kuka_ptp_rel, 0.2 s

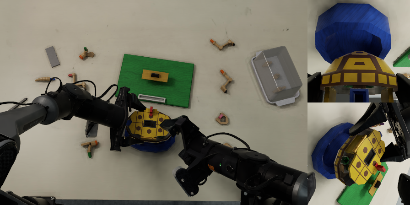R joints 58 67 -23 -38 4 -39, 162 -47 144, 42 59 -69, 55 44 71, 99. L joints -24 102 -42 -73 44 -47, 218 40 71, -6 -68 -73, 99 -11 2, 84. Camera 7 -7 865, 33 1 -94, 0 -100 -1

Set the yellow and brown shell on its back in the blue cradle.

R: PTP_REL {A1 0.04, A2 -0.02, A3 0.00, A4 -0.48, A5 0.00, A6 0.48}
R: GRIP(99.5)
L: PTP_REL {A1 -0.13, A2 -0.20, A3 0.45, A4 -0.77, A5 -0.42, A6 0.56}
L: GRIP(73.9)
